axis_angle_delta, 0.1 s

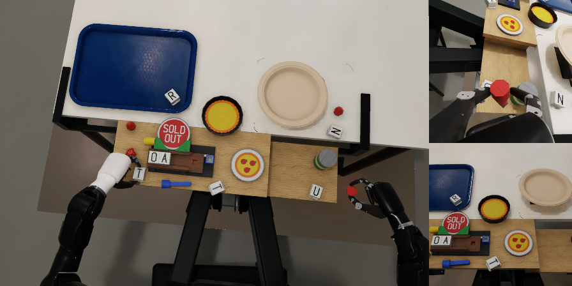R 371 -328 119, 18 71 -68, 96 2 27, 24, tips 0 100 182, 1 140 180, -8 100 123, -30 101 120, -51 110 120. L 367 317 34, -3 -51 -86, 100 -6 0, 42, tips 12 103 185, 12 159 185, 14 106 127, 37 110 123, 59 116 121. Camera 226 54 1233, 22 2 -98, 9 -100 0

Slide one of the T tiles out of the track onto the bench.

right position: 0.0 0.0 0.0; rotation: 0.29 0.92 0.28 0.1; gripper: 0.9; thumb: 0.0 -0.1 0.0; index: 0.0 0.0 0.0
left position: 1.1 -1.1 3.5; rotation: 0.52 -0.52 0.68 0.8; gripper: 5.2; thumb: 0.0 0.0 0.0; index: 0.0 0.1 0.0
